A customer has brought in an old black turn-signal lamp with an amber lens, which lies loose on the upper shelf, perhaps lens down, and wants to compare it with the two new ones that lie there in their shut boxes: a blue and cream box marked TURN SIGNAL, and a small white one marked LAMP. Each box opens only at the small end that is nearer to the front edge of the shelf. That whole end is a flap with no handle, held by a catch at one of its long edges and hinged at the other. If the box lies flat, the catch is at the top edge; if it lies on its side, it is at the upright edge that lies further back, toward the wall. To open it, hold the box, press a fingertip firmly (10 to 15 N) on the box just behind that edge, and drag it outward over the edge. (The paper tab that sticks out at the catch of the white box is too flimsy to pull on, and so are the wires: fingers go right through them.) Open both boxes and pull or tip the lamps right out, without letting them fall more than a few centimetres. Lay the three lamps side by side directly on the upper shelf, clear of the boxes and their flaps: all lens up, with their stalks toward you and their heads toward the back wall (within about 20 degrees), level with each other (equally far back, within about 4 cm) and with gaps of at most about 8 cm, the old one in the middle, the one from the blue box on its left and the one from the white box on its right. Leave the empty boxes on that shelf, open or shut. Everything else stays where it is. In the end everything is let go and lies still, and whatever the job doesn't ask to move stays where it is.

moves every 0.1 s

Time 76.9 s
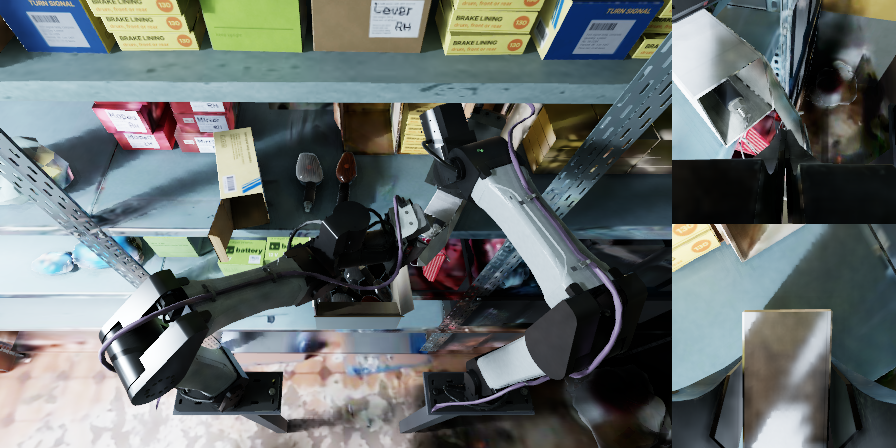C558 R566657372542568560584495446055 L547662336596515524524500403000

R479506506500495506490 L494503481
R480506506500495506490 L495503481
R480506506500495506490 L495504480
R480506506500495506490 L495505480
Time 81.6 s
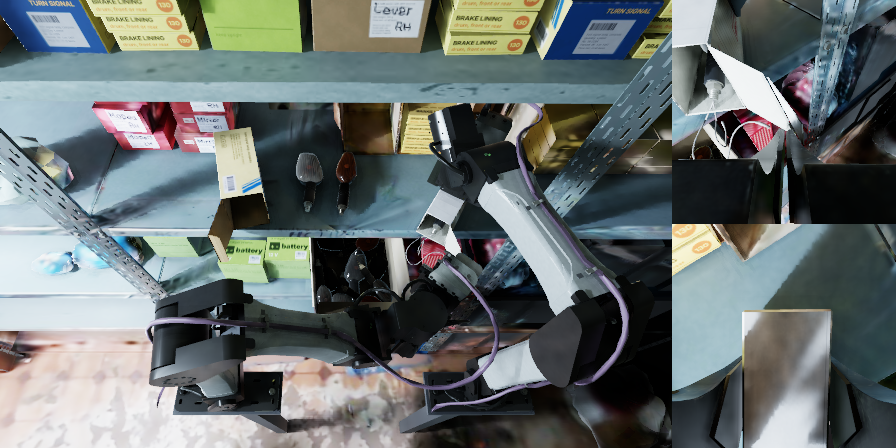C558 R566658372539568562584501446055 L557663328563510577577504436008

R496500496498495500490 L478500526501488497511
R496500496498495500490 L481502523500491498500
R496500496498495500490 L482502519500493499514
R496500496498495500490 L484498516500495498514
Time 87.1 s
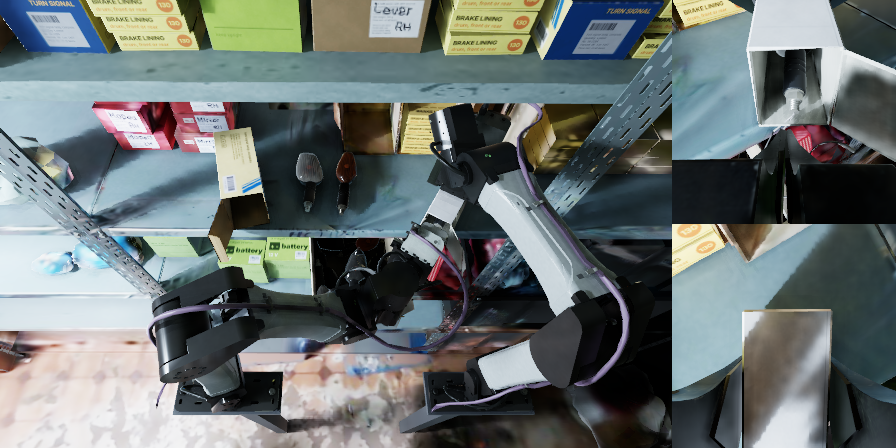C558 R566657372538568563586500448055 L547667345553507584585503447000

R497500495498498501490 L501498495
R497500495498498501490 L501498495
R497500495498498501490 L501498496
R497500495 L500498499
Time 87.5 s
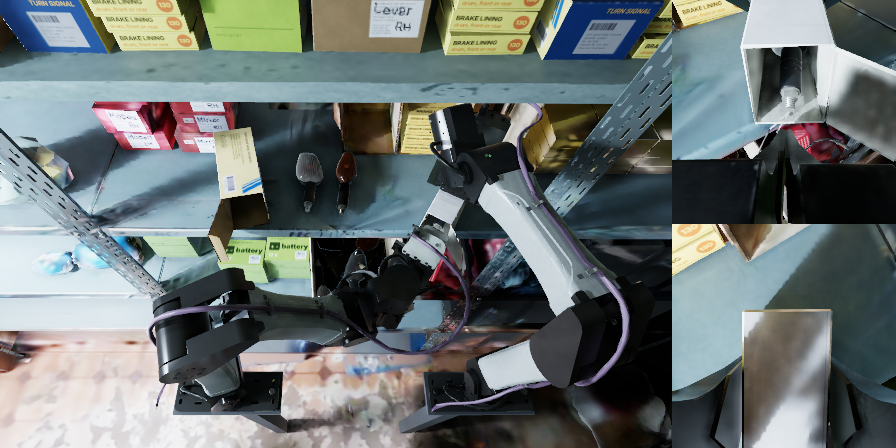C558 R566657372538568563586500448055 L547667343553507585585503447000

R497500495
R497500495
R497500495
R498500495
R498500495
R498500495
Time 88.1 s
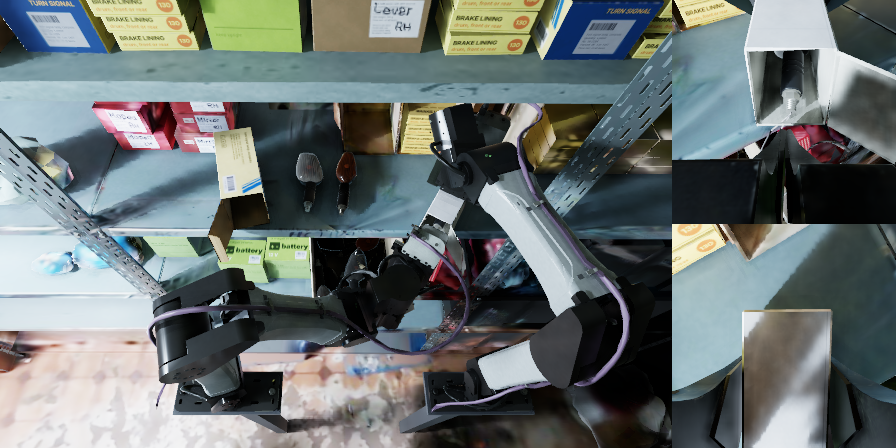C558 R566657372537568563586500449055 L547666343552506585585502448000

R498500495 L503496501500500500525
R498500496 L505491501500500500525
R499500497 L505491502500500500519
R500500498 L505491502
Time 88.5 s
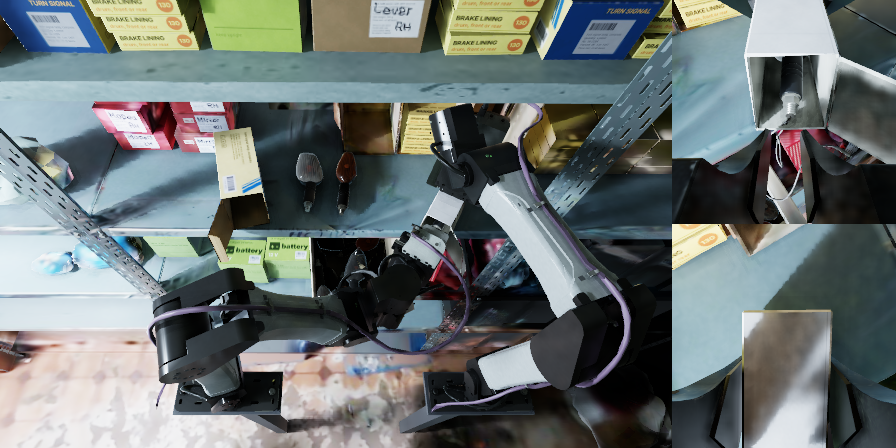C558 R565658371536569563586501450055 L547666343552506585585502448024

L508493506
L510494511
L512496516
L514501517
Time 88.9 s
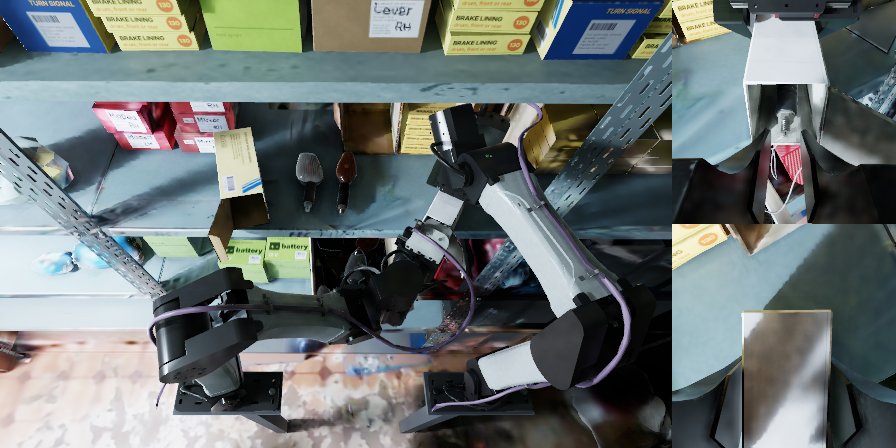C558 R565658371536569562586501450055 L549662345552503585585499448025

L511509516499500504500
L510513515499501504500
L510512513499502504500
L511509513499502503500
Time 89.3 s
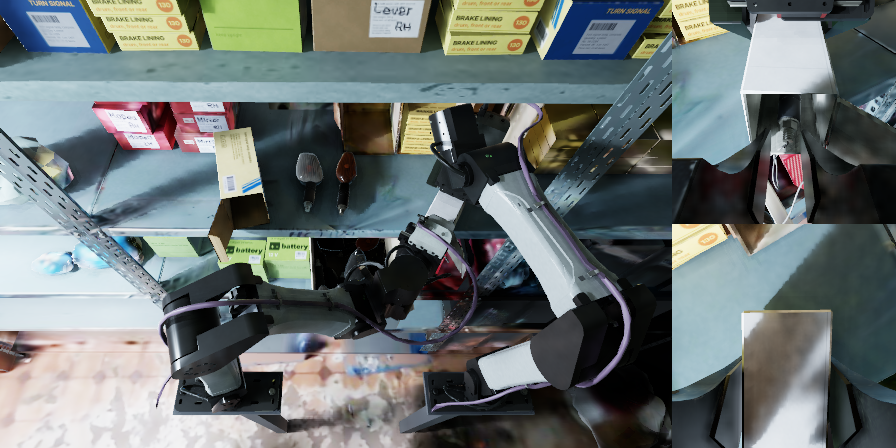C558 R565658371536569562586501450055 L550664347551504586586500449025

L512507514
L512507514
L511508514499502503500
L510507511
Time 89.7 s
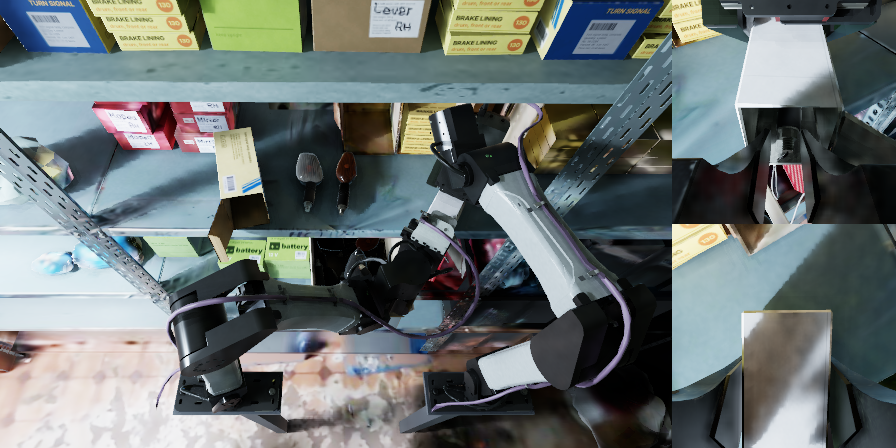C558 R565658371536569562586501450055 L552664349551504586586501448025

L509506509
L508507507
L507508507
L507508508
L507508508
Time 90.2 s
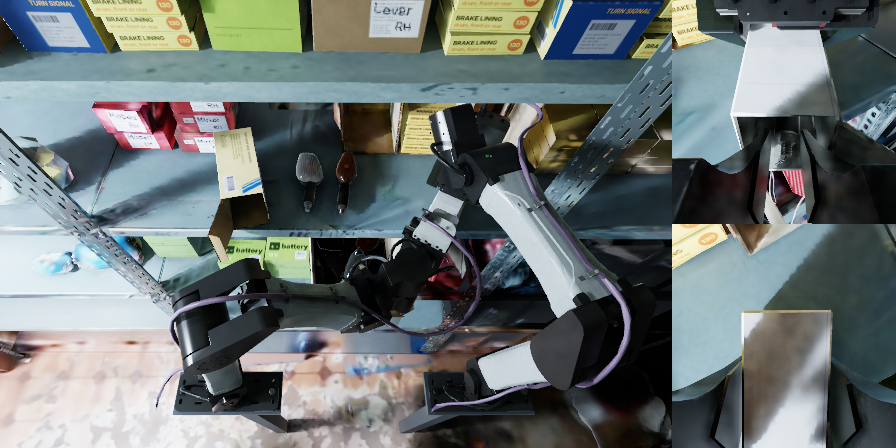C558 R565658371536569562586501450055 L553664350552504585585500448025

L505507506
L504505503
L504504502
L503504502
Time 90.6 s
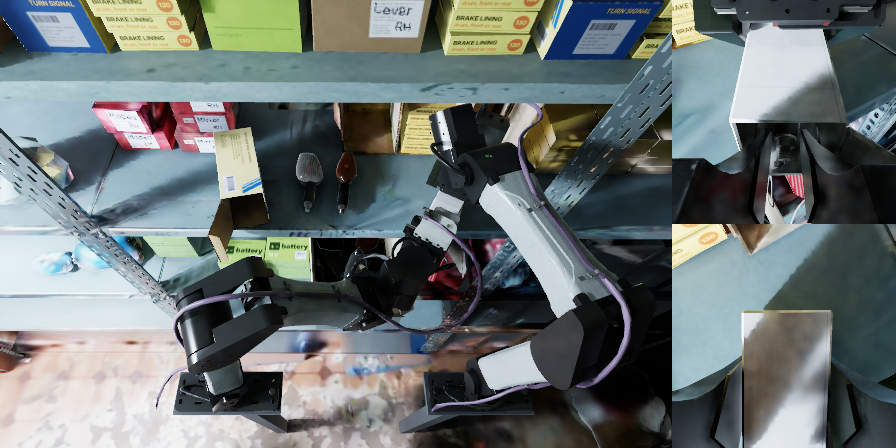C558 R565658371536569563587500450055 L553665351552505585586501448024

L503504502
L503504501
L503504501
L503503501
L503504501
L503504502
L503503501
L503503501
L504505503
L504506505
L505507507
L505508508
L505508508
L504508507
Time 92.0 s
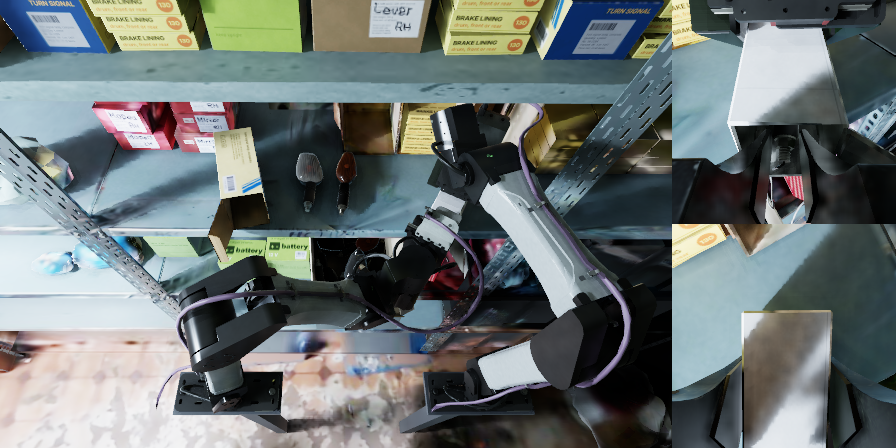C558 R566658371536569562587499451055 L554665351552505585585501448023

R499500498 L503507507500501502476
R498500498 L502507507500501502477
R498500498 L501508505500500502480
R498500498 L501507505500500502480
R498500498 L501507505500500502480
R498500498 L501507505
R498500498 L501507505
R498500498 L496507497
R498500498 L492506490
R498500498 L488506484
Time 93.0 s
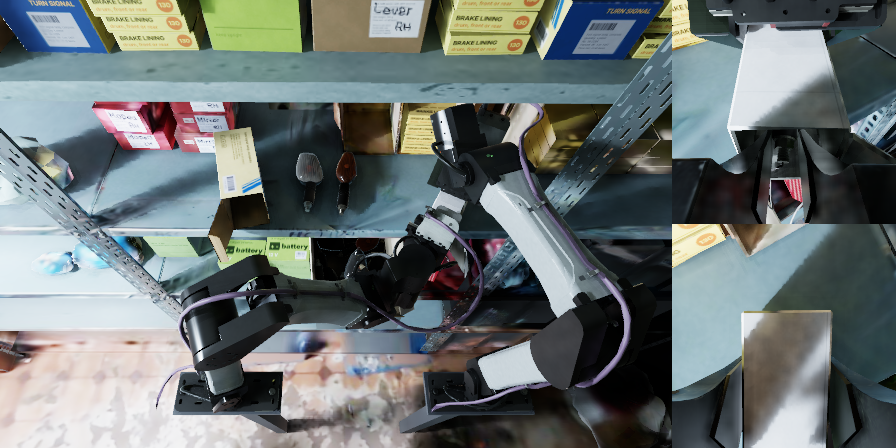C558 R566658371536569562587499451055 L554665352552504585585500448021

R498500498 L485506480
R498500498 L482506479
L485506482499499503490
L486506484499499503490
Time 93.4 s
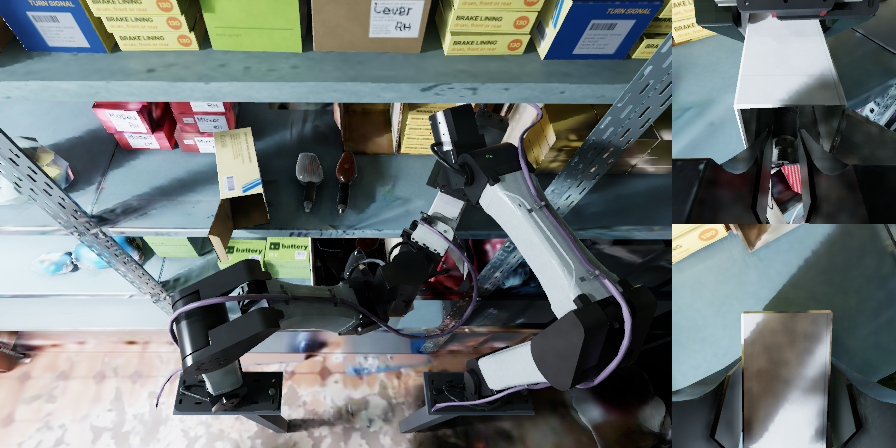C558 R565658371535570562587499451055 L552665349553504585585500447021

L487505484
L486505483
L486505483
L485505483
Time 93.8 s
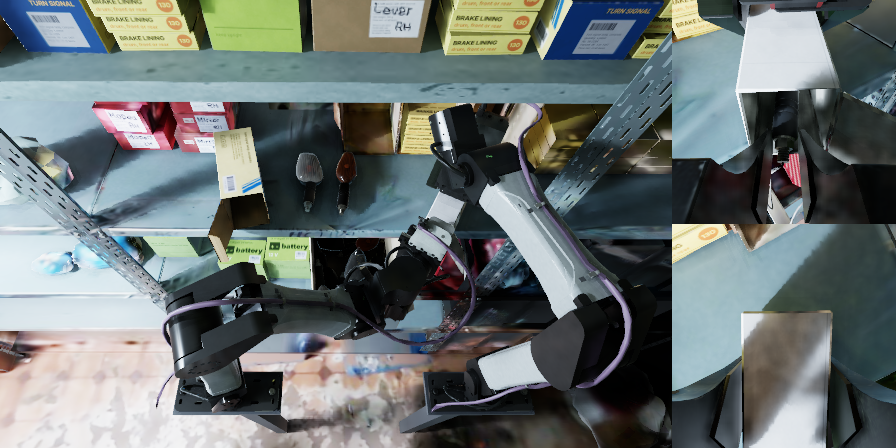C558 R565658371535570562587499451055 L551665347554504584584501446021

L486505484
L487504487
L489504490
L489503491
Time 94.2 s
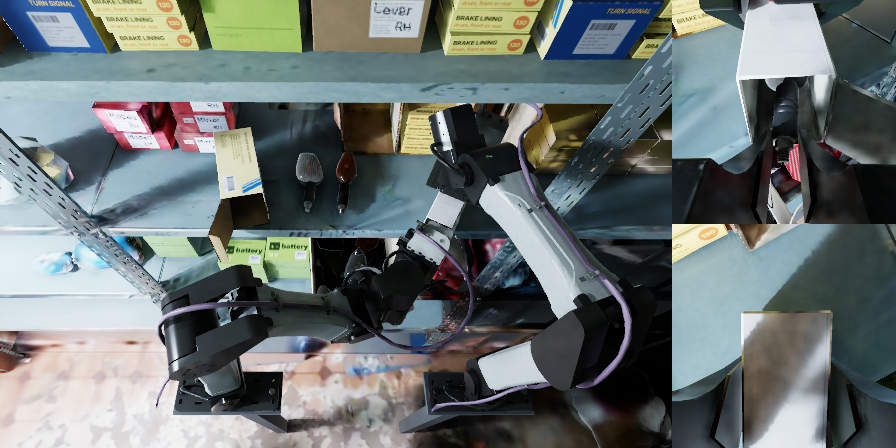C558 R565658371535570562587499451055 L550665345554504584584501446021

L489503492
L489503492
L491503494
L494502497
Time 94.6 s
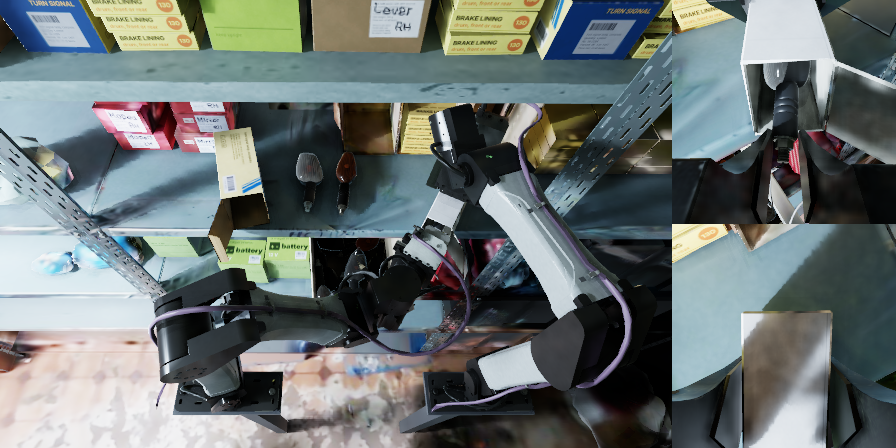C558 R565658371535570562587499451055 L548666343554505584584502446021

L496502500
L497501501
L497501501
L497501502
L497501502
L498501502
L498501502
L498501502
L498501501
L499501501
R502500501
R502500501
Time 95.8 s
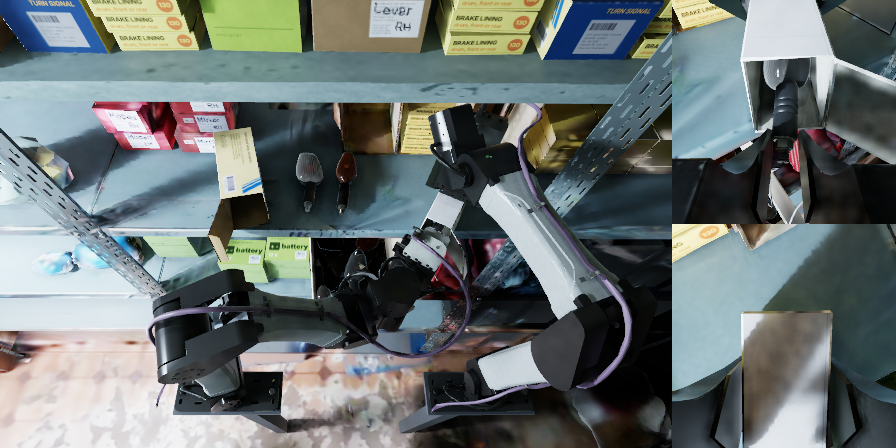C558 R565658370535570562587500451055 L548666342553505584584502447021

R502500501
R502500501 L497501496
R502500501 L496502493
R502499501 L494502493
R503500502 L495504495
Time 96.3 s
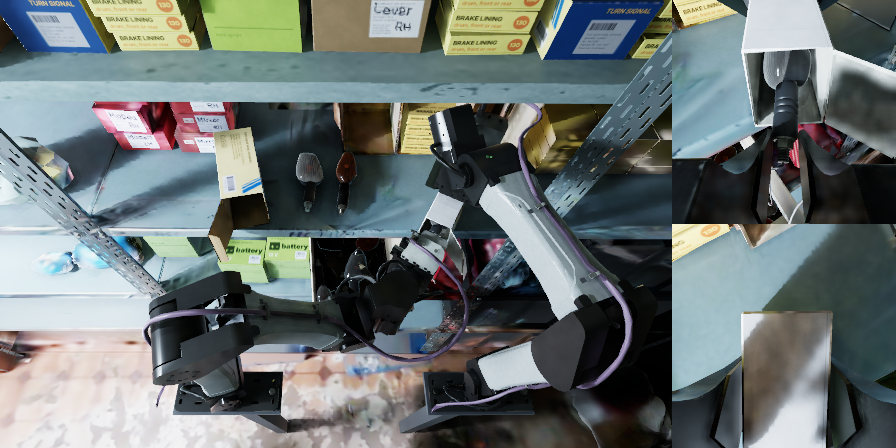C558 R565658370534570562587500452055 L547666341553506585585502447021

R503500502 L496506497
R503500502 L498506498
R504500502 L498505499500500499526
R504499502 L499504500500499500526
